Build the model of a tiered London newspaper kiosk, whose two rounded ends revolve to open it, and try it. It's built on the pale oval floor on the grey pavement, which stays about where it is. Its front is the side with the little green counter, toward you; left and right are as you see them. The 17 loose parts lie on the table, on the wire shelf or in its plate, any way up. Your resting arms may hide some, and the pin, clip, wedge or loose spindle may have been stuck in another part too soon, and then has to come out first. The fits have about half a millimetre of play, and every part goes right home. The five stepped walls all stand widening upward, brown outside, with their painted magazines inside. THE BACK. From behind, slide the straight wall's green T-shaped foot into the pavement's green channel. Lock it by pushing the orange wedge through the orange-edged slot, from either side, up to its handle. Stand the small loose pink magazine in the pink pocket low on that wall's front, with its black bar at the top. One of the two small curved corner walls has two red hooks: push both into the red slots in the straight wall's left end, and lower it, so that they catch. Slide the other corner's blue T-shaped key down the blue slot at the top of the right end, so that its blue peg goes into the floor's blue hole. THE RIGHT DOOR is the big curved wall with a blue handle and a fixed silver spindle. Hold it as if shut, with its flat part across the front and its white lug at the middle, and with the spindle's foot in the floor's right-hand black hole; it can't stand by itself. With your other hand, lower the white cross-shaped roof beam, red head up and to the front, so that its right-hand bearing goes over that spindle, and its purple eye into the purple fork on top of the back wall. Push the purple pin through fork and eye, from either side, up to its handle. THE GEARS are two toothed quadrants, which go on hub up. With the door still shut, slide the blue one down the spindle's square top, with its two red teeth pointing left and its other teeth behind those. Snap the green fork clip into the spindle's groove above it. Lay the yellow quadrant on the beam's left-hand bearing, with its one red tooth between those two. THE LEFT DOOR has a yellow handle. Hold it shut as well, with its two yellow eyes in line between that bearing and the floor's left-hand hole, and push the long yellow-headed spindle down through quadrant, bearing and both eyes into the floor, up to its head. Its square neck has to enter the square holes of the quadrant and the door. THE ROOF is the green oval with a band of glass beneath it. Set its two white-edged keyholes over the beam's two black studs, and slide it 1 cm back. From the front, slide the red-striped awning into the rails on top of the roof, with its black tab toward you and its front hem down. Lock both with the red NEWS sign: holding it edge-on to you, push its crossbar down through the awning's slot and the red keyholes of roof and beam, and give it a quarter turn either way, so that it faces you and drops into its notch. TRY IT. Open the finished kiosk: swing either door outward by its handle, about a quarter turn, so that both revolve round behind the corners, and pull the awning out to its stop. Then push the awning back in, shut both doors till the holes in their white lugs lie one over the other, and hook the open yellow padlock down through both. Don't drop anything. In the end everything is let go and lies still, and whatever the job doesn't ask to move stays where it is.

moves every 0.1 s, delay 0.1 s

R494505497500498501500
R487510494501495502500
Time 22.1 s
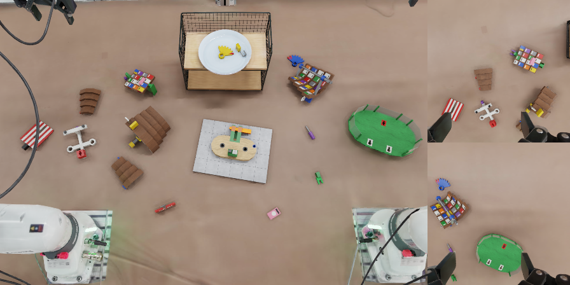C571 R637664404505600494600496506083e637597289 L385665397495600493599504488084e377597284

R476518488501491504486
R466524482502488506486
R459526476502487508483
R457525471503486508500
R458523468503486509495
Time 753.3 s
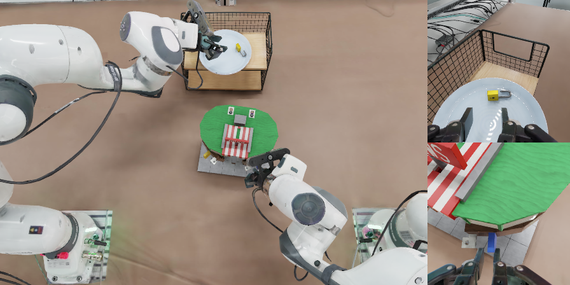C571 R528737309486588546596501528014e608613220 L501708409570564533543500410036e392615313

R495493510508511500500
R494493510508511500500
R493493510509512501500
R494493510508510501500
R493493510509511501500
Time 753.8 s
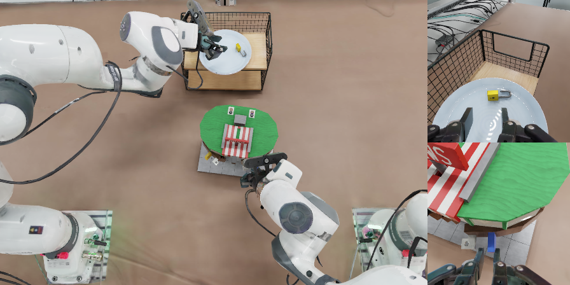C571 R526737309491586550598500519014e607619213 L501708409570564533543500410036e392615313

R492492510509512501500
R493492510508510501500
R492492510508511501500
R491493511509512501500
R492493511508510501500
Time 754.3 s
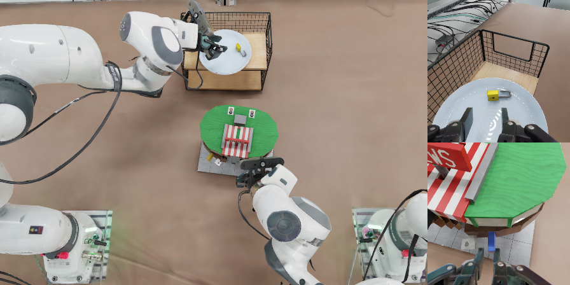C571 R524737308495584554600499509014e606626207 L501708409570564533543500410036e392615313

R491493511509510500500
R491492511509511500500
R493492511508510500500
R495492511508507500500
R497492511507505500500
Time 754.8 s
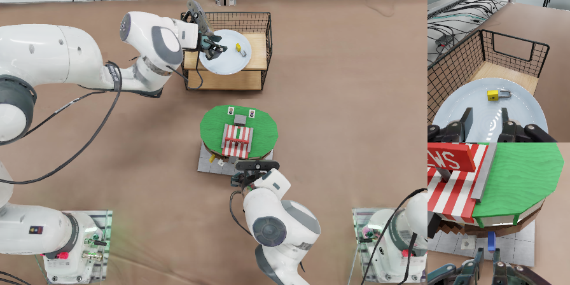C571 R521737309501582557600499499014e604633203 L501708409570564533543500410036e392615313

R499492511506504500500
R500492510506504500500
R500492510505503500500
R500492509505503500500
R500492508505502500500
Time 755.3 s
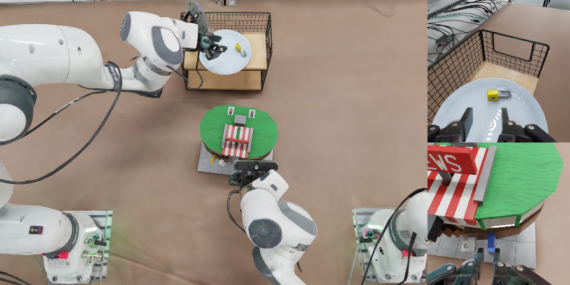C571 R521736309502581558600500497014e603636201 L501708409570564533543500410036e392615313

R500494506503501500500
R500496503
R501498500
R501499498
R501500497
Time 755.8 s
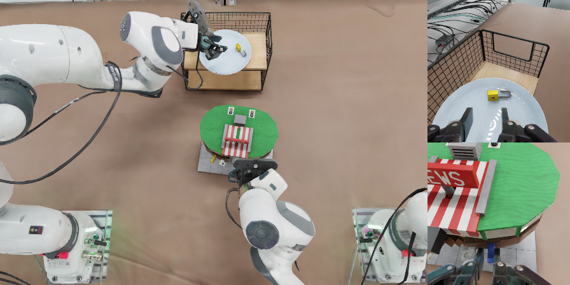C571 R520735312503579562600500496014e602640199 L501708409570564533543500410036e392615313

R501501496
R501501496
R501502496
R501502496
R502501496
R502501497
R502501498
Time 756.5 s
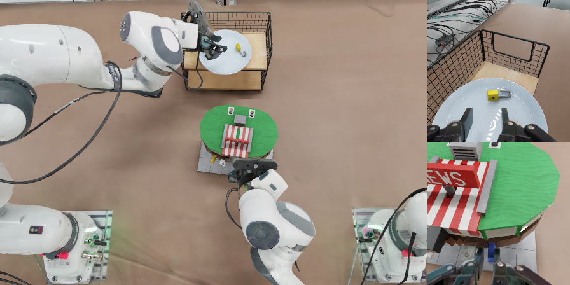C571 R520734312503579562600500496014e603640199 L501708409570564533543500410036e392615313

R502501499
R502502499
R502502499
R502502499
R502501499
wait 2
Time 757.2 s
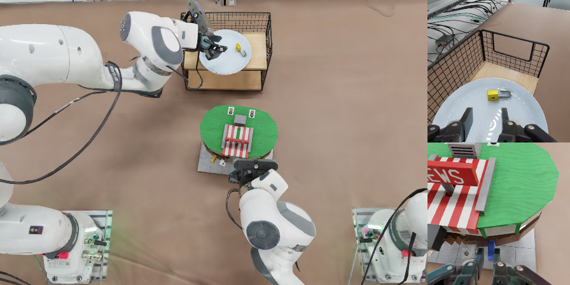C571 R521735311503579561600500495014e603639200 L501708409570564533543500410036e392615313

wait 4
R497499501501501500500
R496499501501503500500
R495499501501505500500
R493499501501506500500
R492499502501507500500
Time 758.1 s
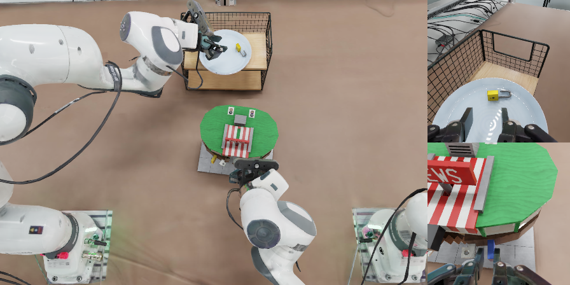C571 R521735311503580560600500494014e603638200 L501708409570564533543500410036e392615313

R490499503502508499500
R490499505502508499500
R489498507503508499500
R489498508504507499500
R490498509504507498500
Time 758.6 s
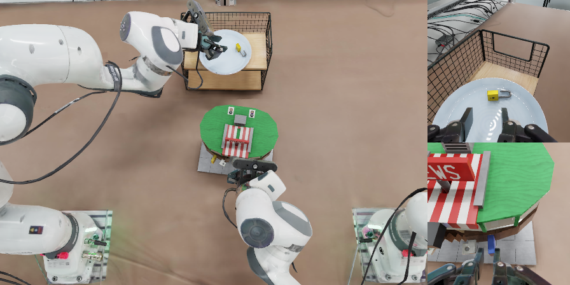C571 R520735309507582557599500488014e602638201 L501708409570564533543500410036e392615313

R490498509505506498500
R490498509505506498500
R491498509506505499500
R492498509506504499500
R493498509506503499500
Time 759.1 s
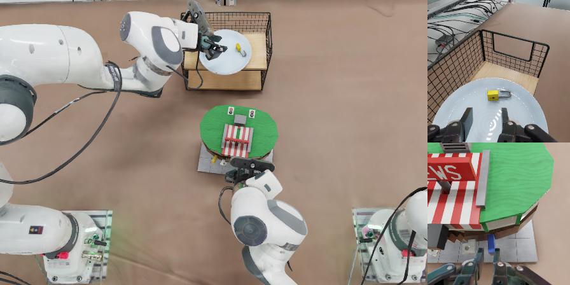C571 R519735309509582556599500484014e600638201 L501708409570564533543500410036e392615313

R493498509506503498500
R494498509506503498500
R494498510506502498500
R496499510505501499500
R498500509504501499500
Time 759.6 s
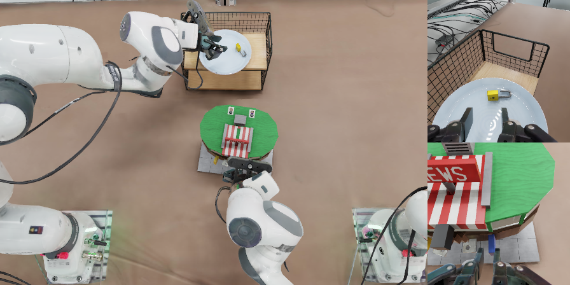C571 R517734310511581558598500482014e599641201 L501708409570564533543500410036e392615313

R501501506
R502501502
hold
R501501497
R501501497
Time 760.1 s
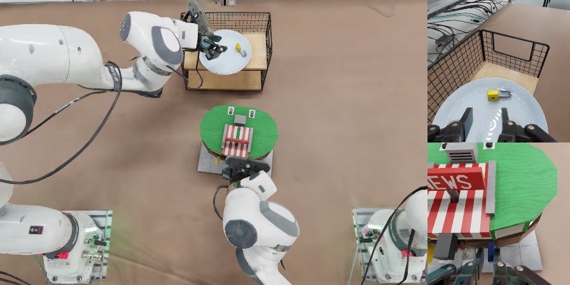C571 R517734312512578561598499481014e598645200 L501708409570564533543500410036e392615313

R501501497
R501501497
R501501497
R501501497
R501501497
R501501497
R501501497
R501501497
R501501497
R501500497
R501500498
hold
